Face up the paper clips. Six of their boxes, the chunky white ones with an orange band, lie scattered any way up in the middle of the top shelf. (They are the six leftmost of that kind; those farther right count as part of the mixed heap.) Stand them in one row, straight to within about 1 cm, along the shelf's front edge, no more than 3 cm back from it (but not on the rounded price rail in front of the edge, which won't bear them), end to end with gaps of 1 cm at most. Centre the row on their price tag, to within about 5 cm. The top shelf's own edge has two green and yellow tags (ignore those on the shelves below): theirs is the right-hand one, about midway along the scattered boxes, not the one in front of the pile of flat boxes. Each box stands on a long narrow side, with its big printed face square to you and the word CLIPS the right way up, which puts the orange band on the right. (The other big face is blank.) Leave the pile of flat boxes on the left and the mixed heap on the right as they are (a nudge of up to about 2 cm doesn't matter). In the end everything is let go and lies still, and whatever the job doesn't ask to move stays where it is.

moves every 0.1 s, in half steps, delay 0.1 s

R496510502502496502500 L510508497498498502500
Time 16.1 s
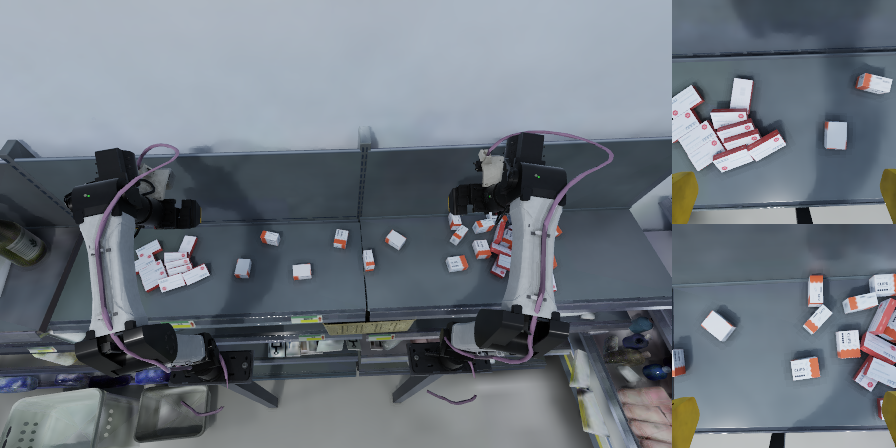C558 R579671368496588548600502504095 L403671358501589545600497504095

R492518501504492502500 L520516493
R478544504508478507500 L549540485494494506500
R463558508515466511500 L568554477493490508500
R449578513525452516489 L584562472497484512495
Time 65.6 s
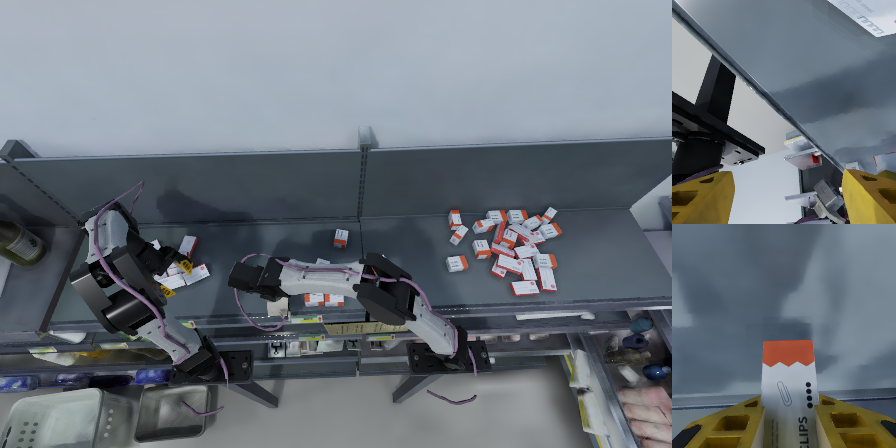C558 R459731348496584555400498495019 L397713336544588481544498590056

R508498497 L509496489494500498500
R508498497 L509496489494500498500
R508498497 L509496491494500496500
R508508497 L509496491494500496500
R506518494500500498490 L509496491494500496500
R507534492 L509496489494500496500
R507546492498500496490 L509496489494500498500
R504540494 L507496488494500498500
R502534496 L509496489494500496500
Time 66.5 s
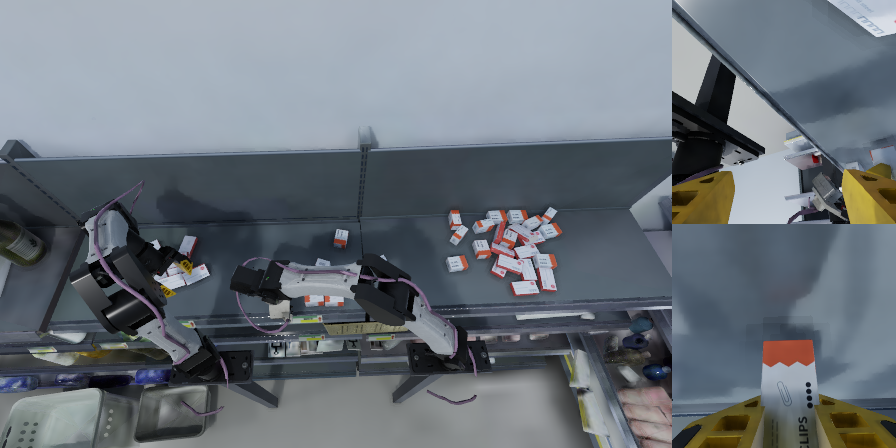C558 R460736347497584554400500494019 L397713336544588481544498590056

R502520498 L509496491494500496500
R502512498 L509496491494500496500
R502510498500502500539 L509496489494500496500
R504512496500502498539 L507496488494500498500
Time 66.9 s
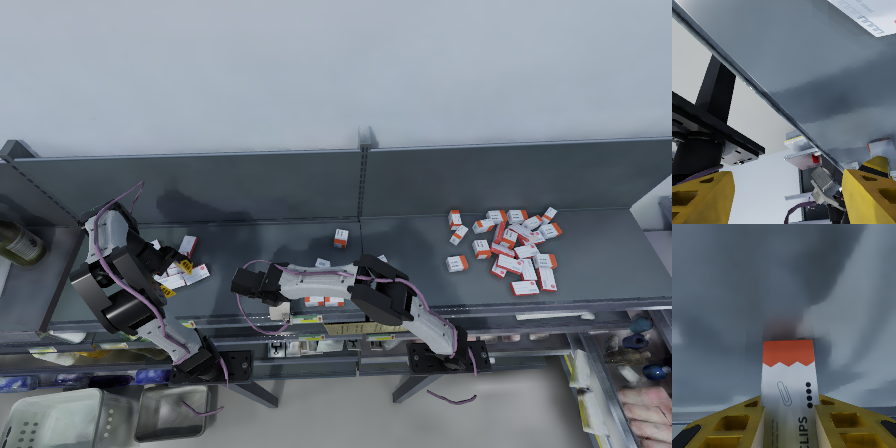C558 R460737348496584555400500494027 L397713336544588481544498590056

R504510496500500498529 L507496488494500498500
R504510496 L509496489494500496500
R506480494 L509496491494500496500
R509452493 L509496491494500496500
R513422489498502500500 L521496491494506498500
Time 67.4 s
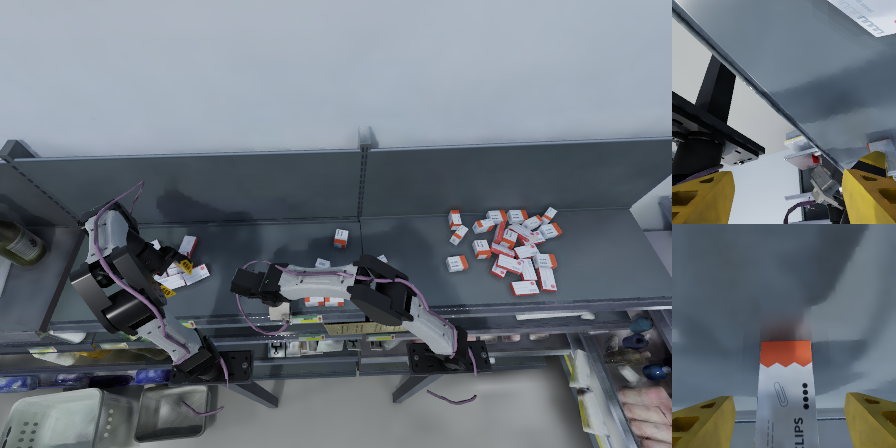C558 R460737347498584555400501494056 L397713336544588481544498590056

R513392487498504502500 L530496494494512498500
R542400495498520504500 L564498502492526497500
R574414503494534506500 L592500506492538497500
R623440514492556505500 L618502510494550498500
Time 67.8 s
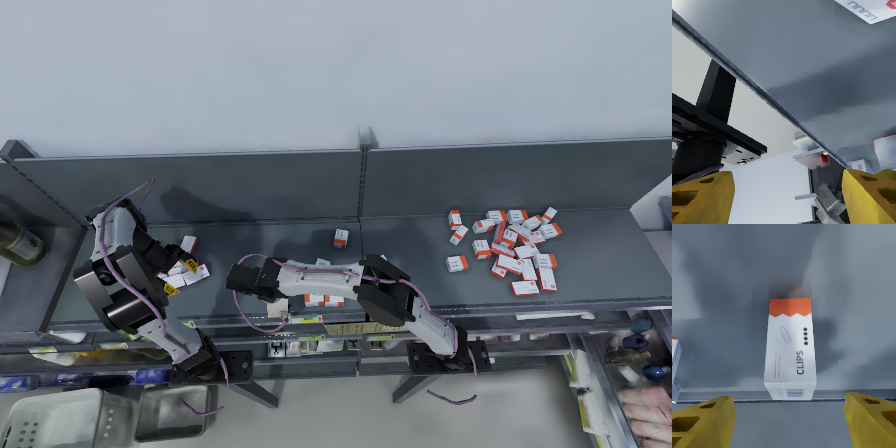C558 R462726346500584554400500499056 L403713338540588475555499584056

R661460525488572505500 L628504511494554498500
R688474535488588503500 L635504517496556498500
R692476533488594505500 L637506523498556496500
R687474525489596507500 L640506534498558496500
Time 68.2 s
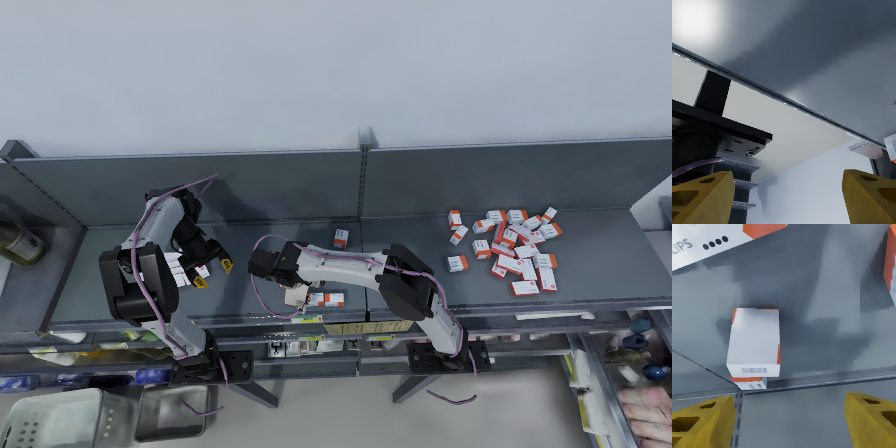C558 R486722353518586548406500535056 L425714340527587459581502558056

R685476519489598507500 L644506540500560496500
R681476514491596507500 L646506538504560496500
R676478512494594506500 L644504532504560496500
R646488502496578504500 L613510520502546496500
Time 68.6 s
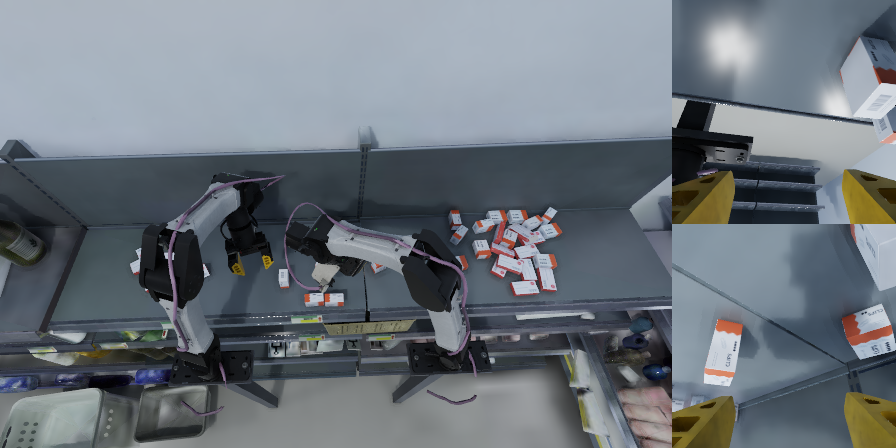C558 R516720360538587531437499578056 L452716348511589455598499521056

R613496494496562502500 L583516512498536498500
R569510485496540502500 L540522497490522501500
R537518480494524502500 L514526495488512503500
R519514481496514504500 L501520490490506503500
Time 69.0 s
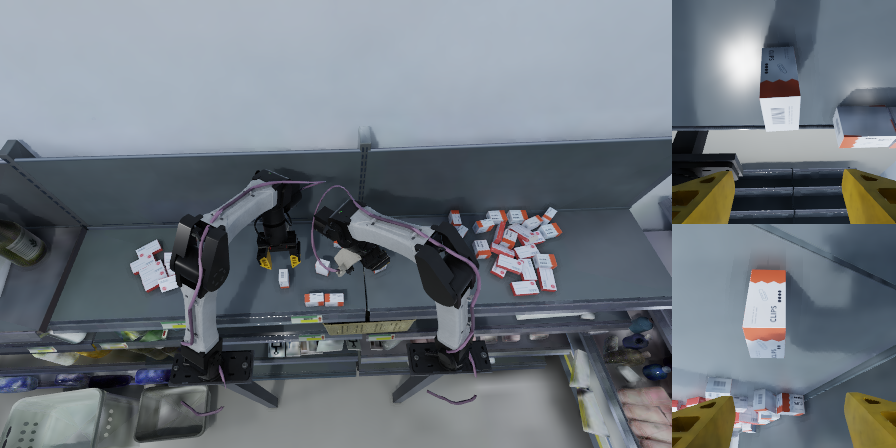C558 R527722361544587523453500588056 L460719350506588454599499510056

R509512485498510506500 L499514488492504503500
R507506486498508506500 L499506488494504502500
R507502486496506506500 L499506488494504502500
R507498488496506506500 L499506488494504502500
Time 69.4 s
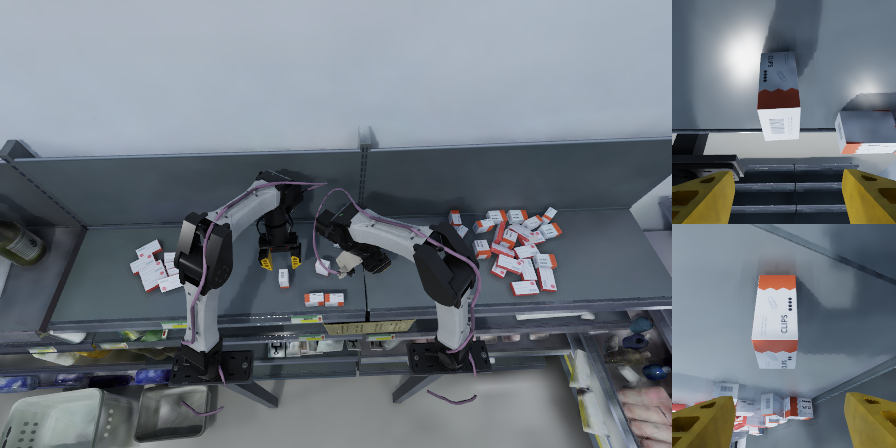C558 R527724361544587523454500589056 L460720350505588453600499510056

R507498486496506504500 L499506488494504502500
R509498487496506504500 L499506490494504502500
R509498487496506504500 L497506490494502502500
R509498487496506504500 L497504490
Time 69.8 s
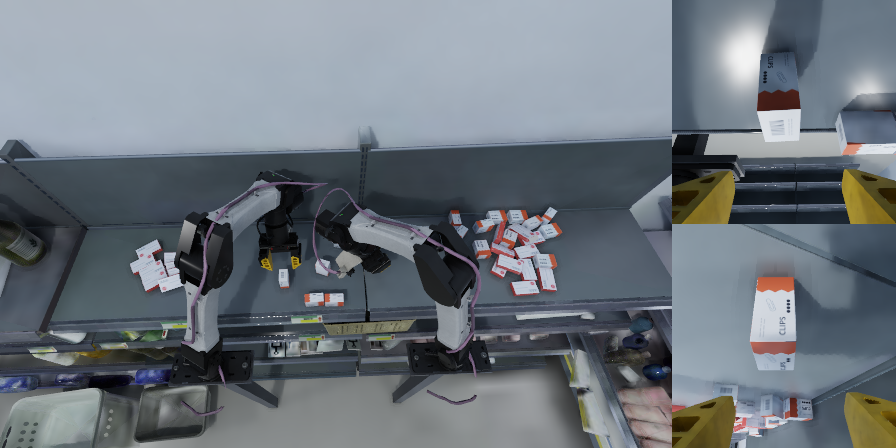C558 R527724361544587523454499589056 L460721350505588452600499509056

R509498487496506504500 L497502490
R509498487496506504500 L497500490
R507496488496504504500 L497500492
R507494492 L499500492
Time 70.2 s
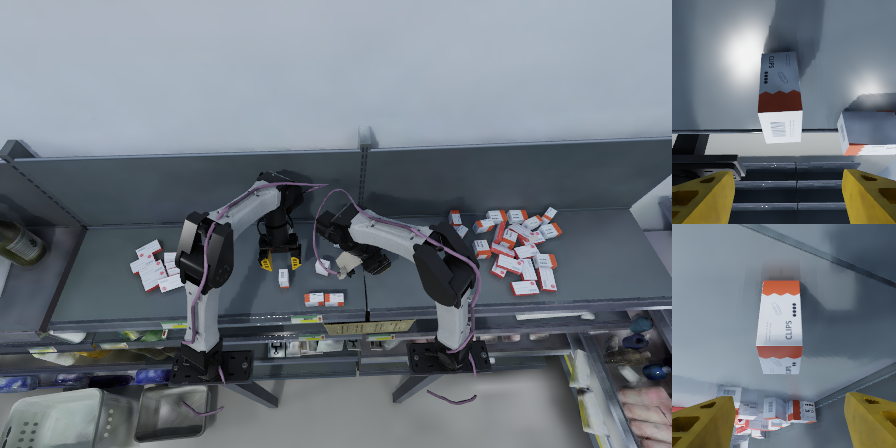C558 R527724359543588521456500590056 L460721350505587451600500509056

R504492496 L498500494
R506494496 L498500494
R504494496 L498500494
R506494498 L498500494
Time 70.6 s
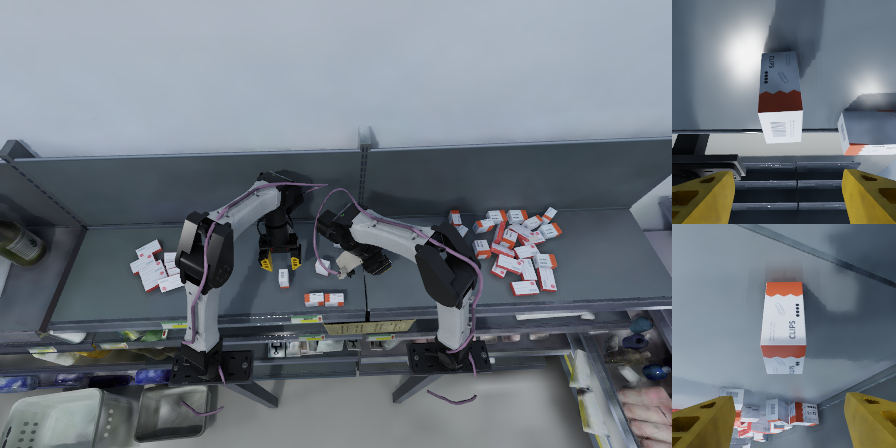C558 R527724359543588521456500590056 L460721350505587451600500509056

R506494498 L498500494
R506494498 L498500494
R504494498 L498500494
R504494496 L498498494
R504496496 L498498496
R504496498 L498498496
R504496496 L498498496
R504496496 L498498496
R504496498 L500498496
R504496498 L498498496
R504522498 L498524496
R506550500498502498500 L496552496498498502500
R506566500 L498566502500496500500
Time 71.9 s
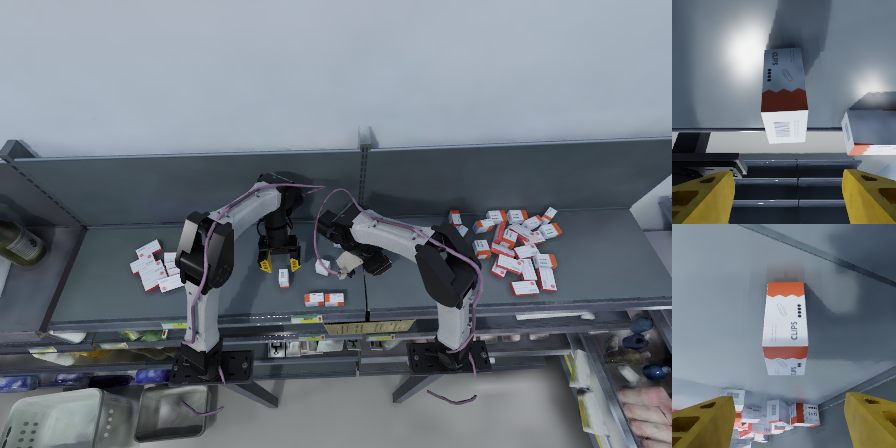C558 R528726359543588520456501590056 L459723347503585447600502509056

R500572506 L507574518506494496500
R495566508 L514564531515494493500
R495560510 L516556533517494491500
R493544508500502500490 L516542533517494491490
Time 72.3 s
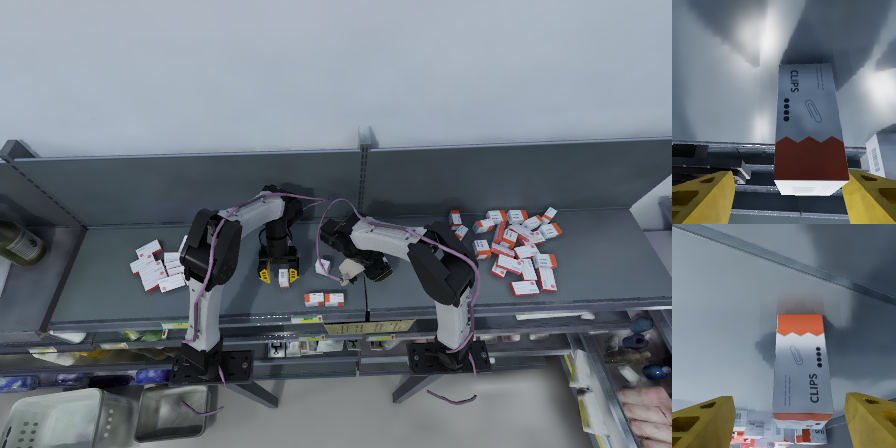C558 R529734358544588520457501590056 L458732345501583444600505509056

R495536508500502500490 L516534531515494491490
R496526506500502498460 L514526531515494491460
R500522502498500498460 L514520529513494493460
R502518500498500498470 L512514527513494493469
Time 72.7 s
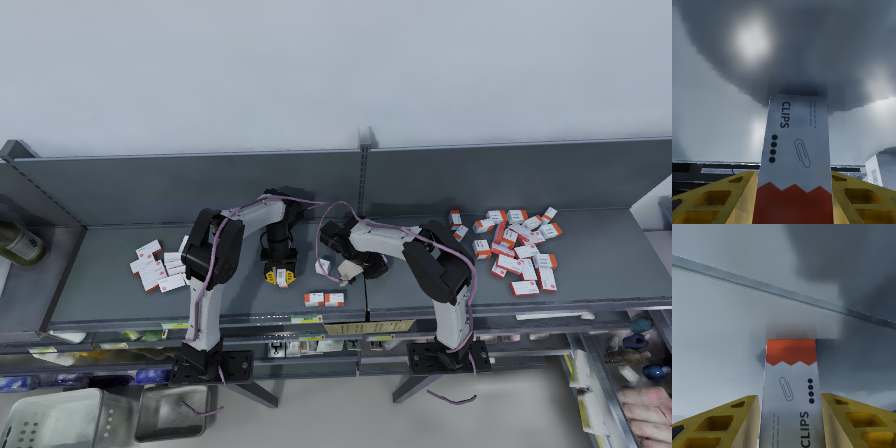C558 R528737359543588521457500590019 L458735345502584445600503509019

R502516500498500498482 L512512527513494493482
R502512500498500498482 L512508527513494493482
R502508498498500498482 L514506527513496493482
R502488498 L514486529515496493490
R502466498 L514464529515496493490
R500442496498500502490 L514440527515498489490
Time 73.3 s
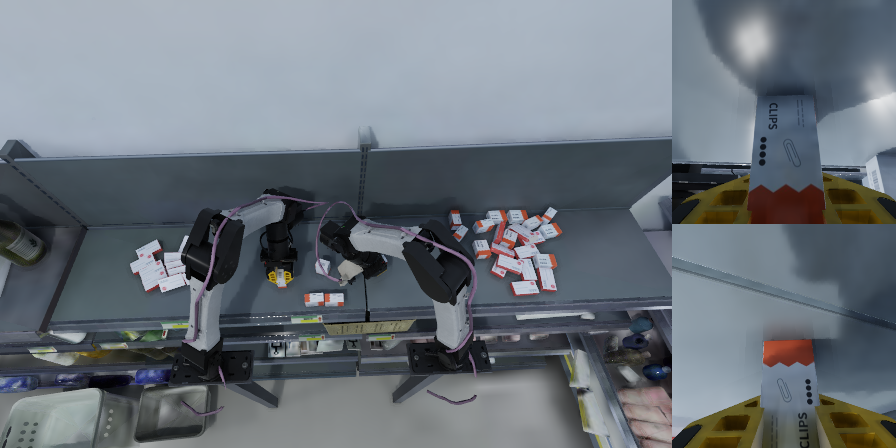C558 R528737359543588520457501590019 L458734346502584445600503509019

R498418498498502506490 L512418523517500485490
R493428491497510522490 L511428513524510466490
R493448482492518534490 L512442503532520446490
R490480463485528551490 L513468493545536421490
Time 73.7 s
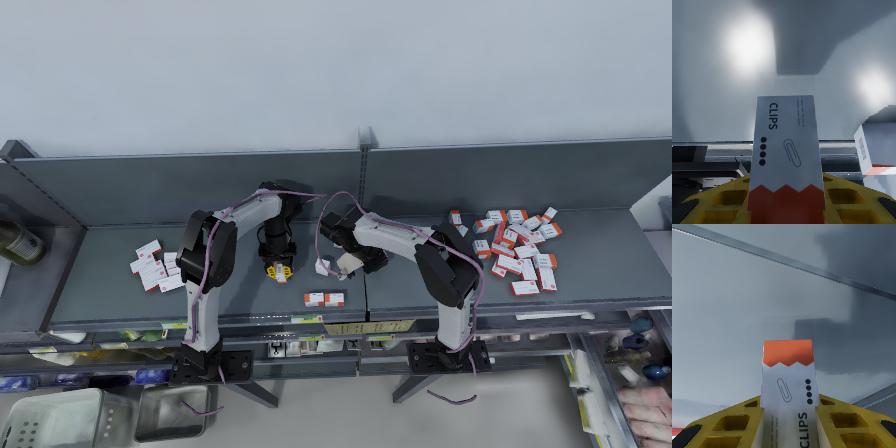C558 R527726359535592518461497592019 L458726345508585449600494505019

R483498453480534565490 L518490495559548402490
R473510448479534579490 L528500506578558391490
R457510453480532589490 L539500519594566384490
R445508460484528595490 L544496527610570387490
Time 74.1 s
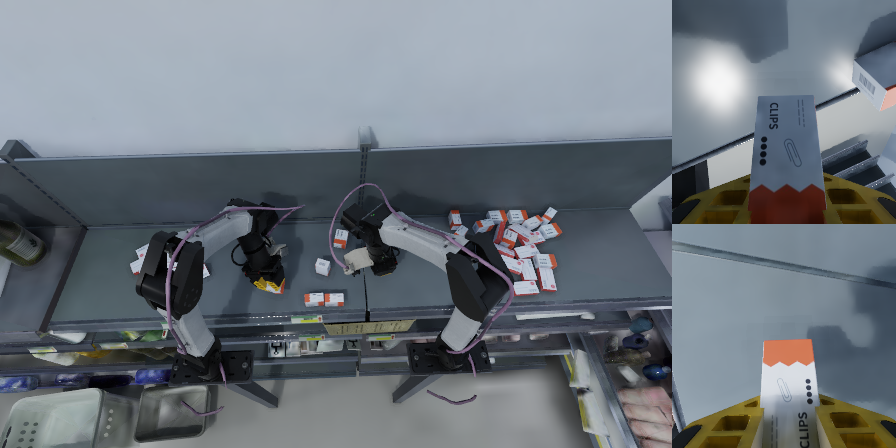C558 R529727350502600504482497598019 L454727334539584462583450475019

R436502464485524597490 L546490533622572392490
R432498467487518599490 L544484535631574399490
R430492471489514601490 L542478537639572403490
R430486473493508604490 L540472537644570414490
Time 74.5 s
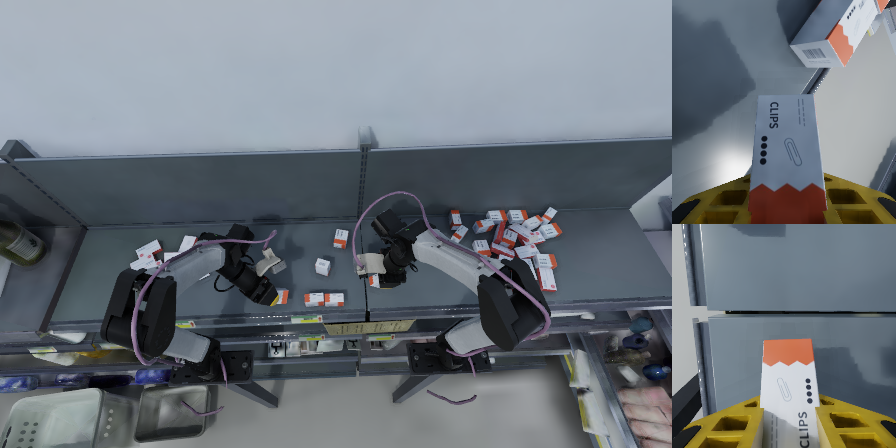C558 R526730341461592498497501600019 L455731328566573482544444430019

R430480473497504604490 L536466534646566420490
R432474475501496602490 L537468541633554435490
R433466479503492598490 L539472543616542446490
R437468490508488583490 L541478547587528462490
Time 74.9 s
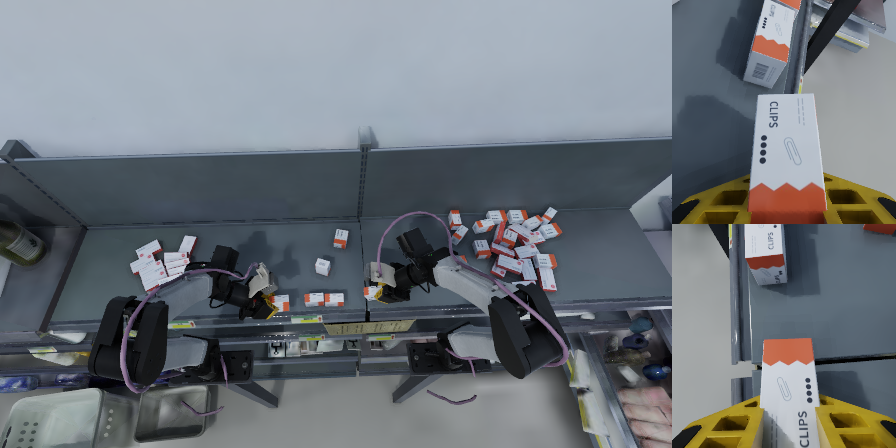C558 R522733334430572496500507600019 L457734326580560494515471405019

R440472496511488569490 L541480551566518470490
R445478506513488549490 L537474553552512477490
R451488513512492535490 L531474546539508481490
R461488515510494525490 L523470542533504482490
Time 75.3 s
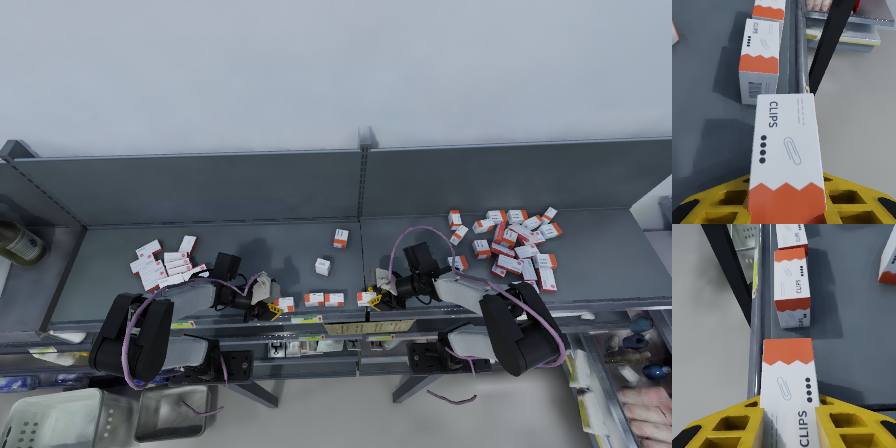C558 R517734333416554495498505600019 L460736328583556498507487401019

R467486512511494519490 L520468535527502484490
R473484508509494517490 L518468531525502484490
R480484505507494513490 L516468529523502484490
R484486501503494510490 L516468529521502485490
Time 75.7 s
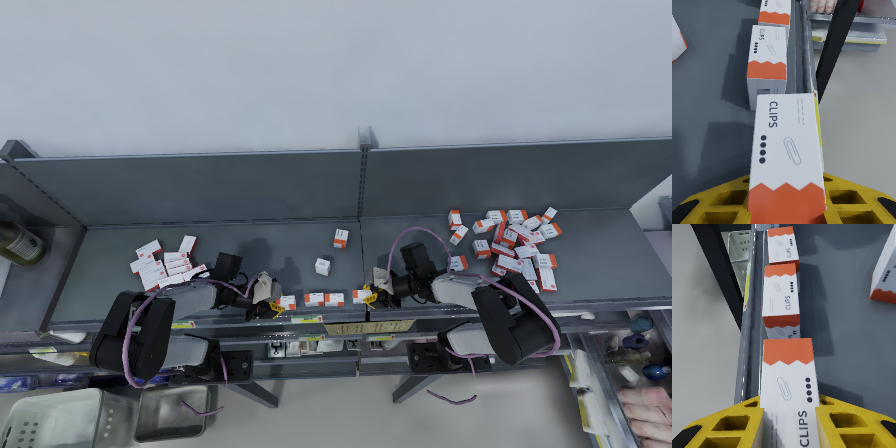C558 R515734334414552497498502600019 L460736329583555500507489401019

R486486499503494510490 L516468527521504485490
R486488499503492510490 L516468527521504485490
R486488499503492510490 L516468527521504485490
R486488497501492510490 L516468527521504485490
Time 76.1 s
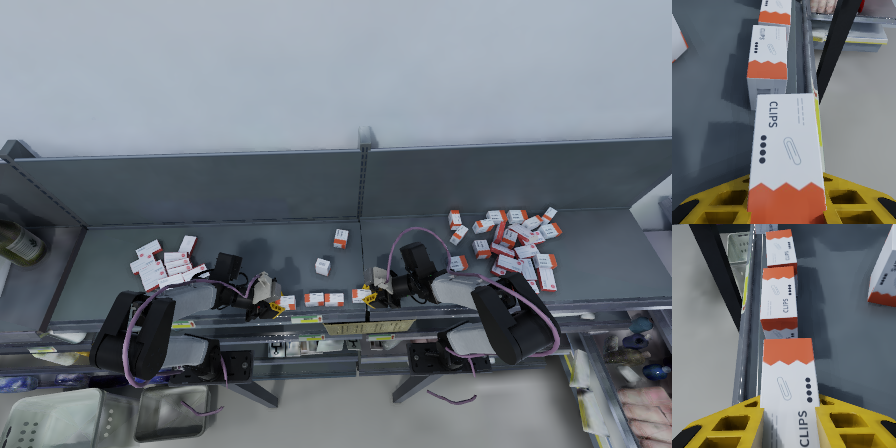C558 R515734334414551497498503600019 L460736329583555500507489401019

R486486499503494510490 L516468529521504485490
R486486499503494508490 L516468529521504485490
R486488499503494508490 L514470527521502487490
R486488499503494508490 L512472527519502487490
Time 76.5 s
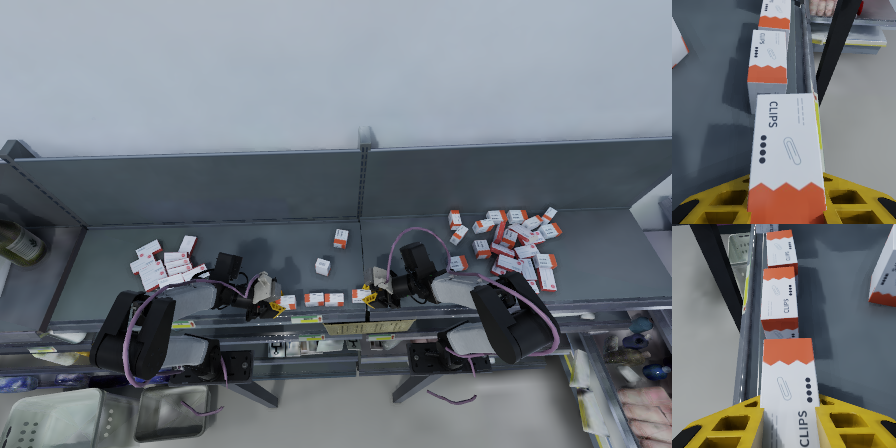C558 R515734334414551497498503600019 L461736329584554500507489401019

R488488499503494508490 L512472527519502487490
R488488499503494508490 L512472525519502489490
R488488499503494508490 L512474525519502489490
R488488499503494508490 L510474525519502489490
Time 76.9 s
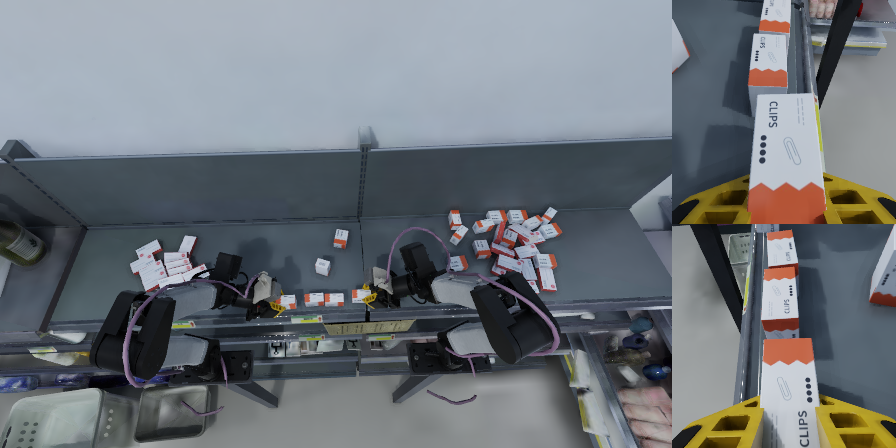C558 R515734334414551496498503600019 L461736329584554500506490401019

R488488499503494508490 L510474525519502489490
R488488499503494508490 L510474525519502489490
R490492499502494506490 L510474525519502489490
R494494500 L512474525519502489490
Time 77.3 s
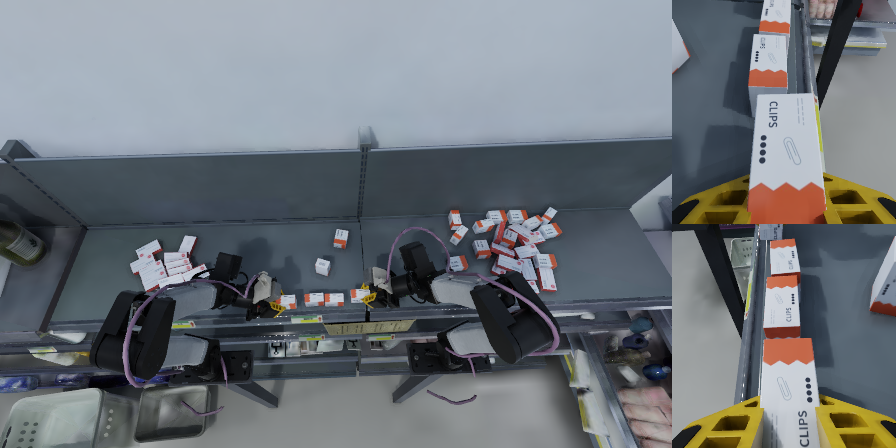C558 R514733334413549495496502600019 L461735329585553500506490401019

R496496500 L510476525517502491490
R496494502 L509480521515500493490
R496496502 L507484518512500495490
R496496502 L505484518512500497490
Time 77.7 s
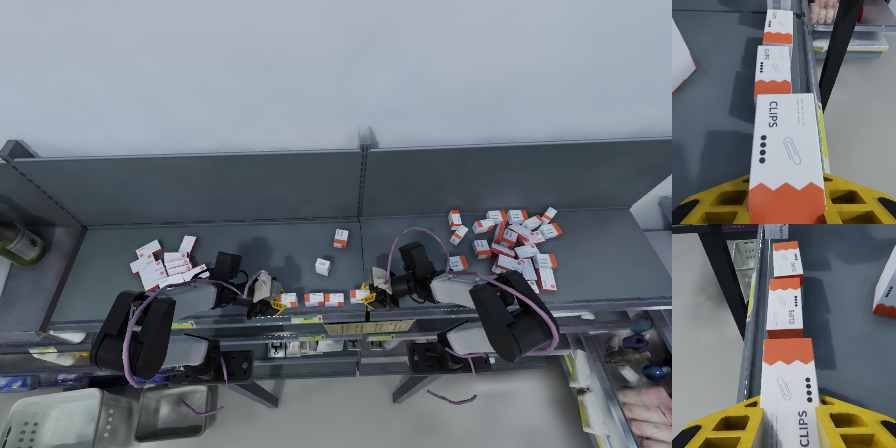C558 R514733334413548495495502600019 L462734330586551501506493400019

R496496502 L505486516510500497490
R498496504 L505486516510500497490
R490504503 L511500515510500497490
R484514503 L517512515510500497490
R480518503 L521524515510500497490
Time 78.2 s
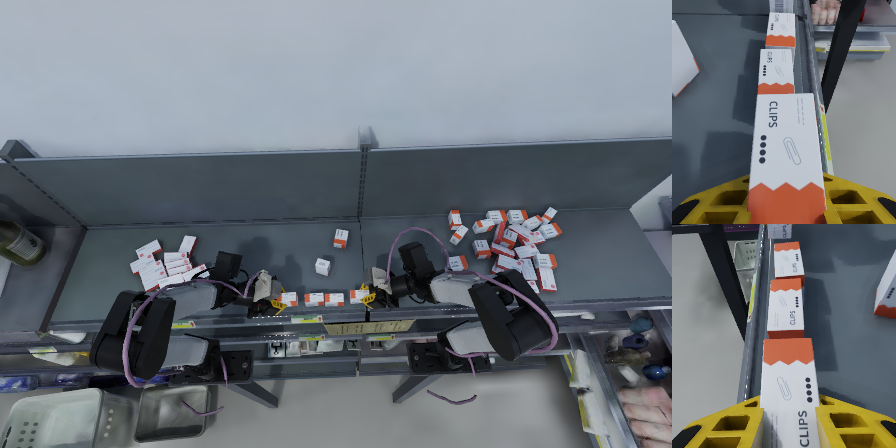C558 R512734333413548493493503600019 L463736330586551500504493400019

R482522505 L521530513508498497490
R487518507504504500490 L517520521512496497490
R489514511506506500490 L514512525514496499490
R495508512506506498490 L510502529516494499490
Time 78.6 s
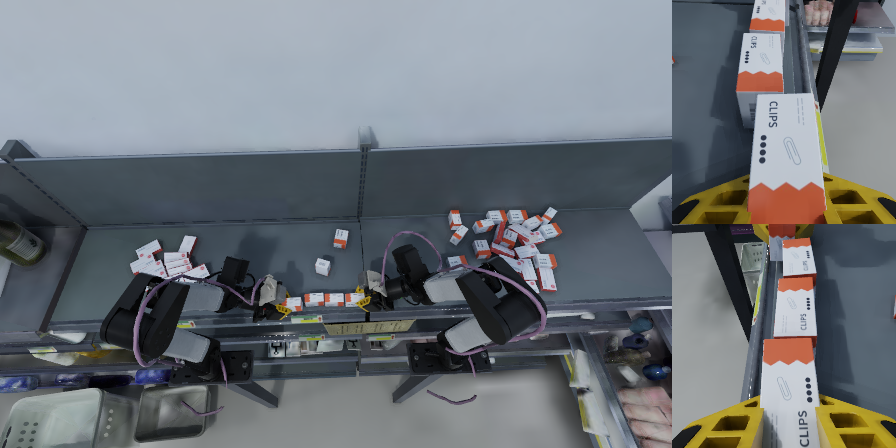C558 R510736332412546491492503600019 L466740329587549499503492400019

R497506512506506498490 L506500524514494501490
R501506512504506496490 L501500520510494501490
R503508510502506496490 L499502518510496503490
R503510508500506494490 L499502516508496503490
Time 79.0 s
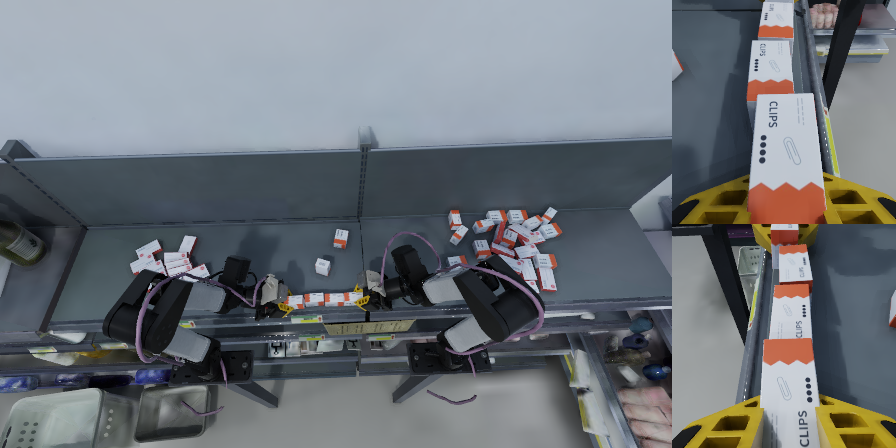C558 R509736333411546492492501600019 L466740330587549500504494400019

R504510506500506494490 L499502514508496503490
R504510506502506494490 L499502514508496503490
R504510506502506494490 L499502514508496503490
R504510506502506496490 L499502514508496503490
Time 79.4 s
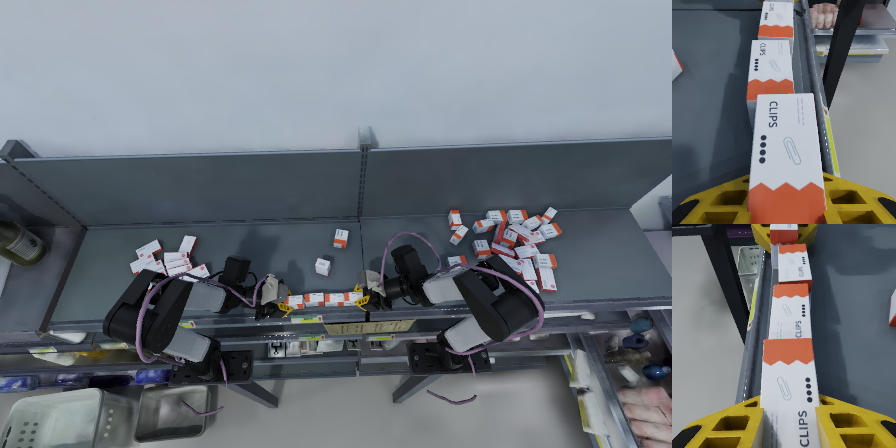C558 R509736333411546493493502600019 L466740330587549500504494400019

R504510506502504496490 L499502516508496503490
R504510506502504496490 L499502514508496503490
R503508508502504494490 L499502508
R503508508502504496490 L500502506
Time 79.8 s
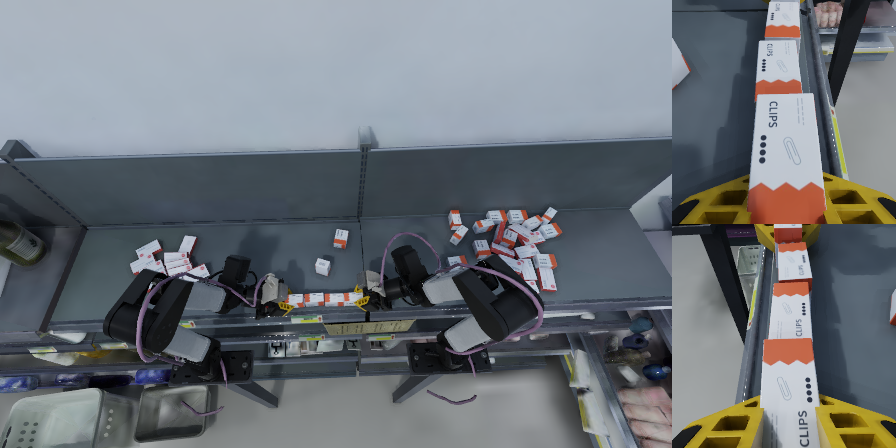C558 R509736333411546493493502600019 L466740332587549502505497400019

R503508508502504496490 L498502504
R503506508502504496490 L500500504
R503506508502504496490 L500502504
R503506508502504496490 L500502504
R503506508502504496490 L500500504
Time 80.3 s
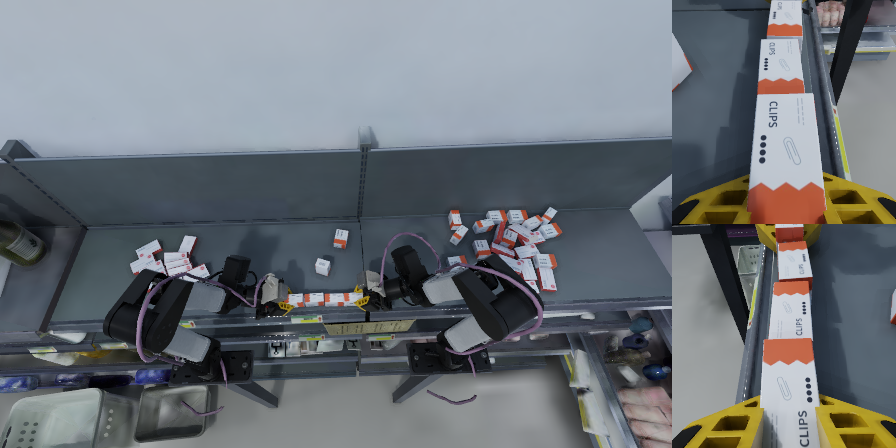C558 R509736333411546493493502600019 L466740332587549503505497400019

R503506508502504496490 L500502504
R503506508502504496490
R503506508502504496490
R504506506
